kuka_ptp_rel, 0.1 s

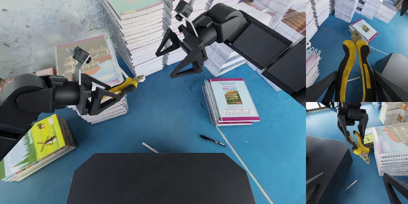R joints -56 27 59 -79 -93 64 63, 497 -12 511, -38 80 -47, 92 35 -14, 99. L joints 6 -48 -20 127 69 -3 -56, 430 143 461, 38 -72 -58, -73 -62 30, 61. Torso joints 318. Base. Camera 218 27 784, 49 0 -87, 0 -100 0

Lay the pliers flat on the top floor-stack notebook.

R: PTP_REL {A1 -0.52, A2 -0.55, A3 0.94, A4 0.98, A5 -1.35, A6 0.99, A7 0.42}
R: GRIP(100.0)
L: PTP_REL {A1 1.23, A2 0.38, A3 -0.84, A4 -0.34, A5 -0.08, A6 -0.10, A7 -0.90}
L: GRIP(20.5)
